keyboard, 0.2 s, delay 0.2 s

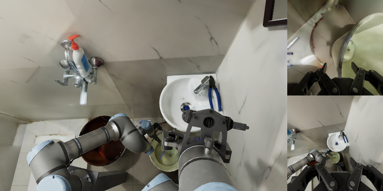R 78 483 79, 9 88 46, 98 2 -22, 87. L -62 1645 234, 22 95 -23, 65 -32 -69, 88. Camera 901, -10 92 38, 99 11 0

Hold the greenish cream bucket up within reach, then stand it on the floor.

R> x40 L> x40
